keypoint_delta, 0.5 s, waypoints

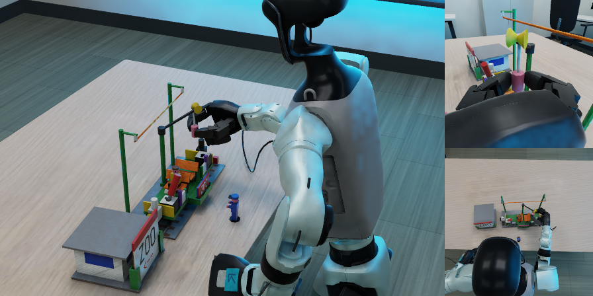R -65 708 1319, -75 15 -64, -65 -3 76, 15, tips -10 70 125, -9 92 122, -47 42 56. L 49 800 939, 40 57 72, -87 0 49, 30, tips 11 60 126, 12 98 130, 46 40 54. Camera 861, 0 50 87, 100 0 0

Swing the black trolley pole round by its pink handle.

R488509499451511567481512550t500500500i500501500m500500500 L500500500494500503506500496t500501500i500500500m500500500
